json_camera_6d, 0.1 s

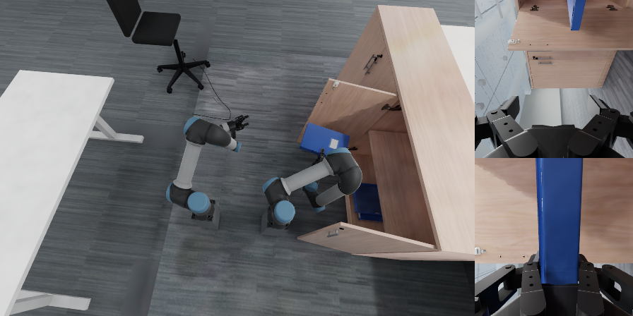R 604 -42 1569, 39 -83 39, 0 42 91, 35. L 77 -270 1565, 92 -36 17, 0 42 91, 85. Camera 1855, 0 -42 -91
{"right": {"position": [0.604, -0.042, 1.569], "rotation": [0.919, 0.358, -0.164, -0.001, 0.420, 0.907], "gripper": 0.035}, "left": {"position": [0.077, -0.270, 1.565], "rotation": [0.400, 0.831, -0.386, -0.003, 0.422, 0.906], "gripper": 0.085}}

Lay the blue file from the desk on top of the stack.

{"right": {"position": [0.604, -0.042, 1.569], "rotation": [0.919, 0.358, -0.165, -0.001, 0.420, 0.907], "gripper": 0.000}, "left": {"position": [0.075, -0.272, 1.564], "rotation": [0.404, 0.831, -0.383, -0.001, 0.420, 0.908], "gripper": 0.085}}
